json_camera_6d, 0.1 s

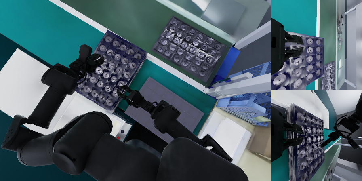R -97 -7 915, -71 -41 58, 56 -82 10, 15. L -213 -206 934, 34 -49 81, 86 51 -5, 14. Camera 1024, 0 -11 -99
{"right": {"position": [-0.097, -0.007, 0.915], "rotation": [-0.432, -0.395, -0.811, 0.558, -0.823, 0.104], "gripper": 0.015}, "left": {"position": [-0.213, -0.206, 0.934], "rotation": [0.384, -0.711, -0.589, 0.859, 0.509, -0.053], "gripper": 0.014}}

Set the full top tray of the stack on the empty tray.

{"right": {"position": [-0.095, -0.008, 0.916], "rotation": [-0.437, -0.391, -0.810, 0.556, -0.825, 0.099], "gripper": 0.014}, "left": {"position": [-0.213, -0.206, 0.935], "rotation": [0.384, -0.711, -0.590, 0.859, 0.509, -0.055], "gripper": 0.014}}
